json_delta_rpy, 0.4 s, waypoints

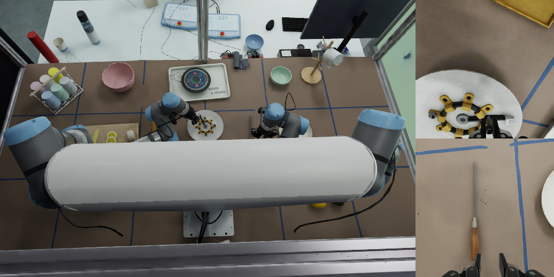R 352 -302 142, 0 0 -100, -9 -100 0, 30. L 511 47 78, 12 -39 -92, 95 30 -1, 12. Camera -165 23 1438, 37 -2 -93, -4 -100 1

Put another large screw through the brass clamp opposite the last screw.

{"right": {"position": {"x": 0.0, "y": 0.0, "z": -0.1}}, "left": {"position": {"x": 0.3, "y": 0.4, "z": -7.5}, "rotation": {"roll": 0.1, "pitch": 0.0, "yaw": 0.0}, "grip": 0.00}}
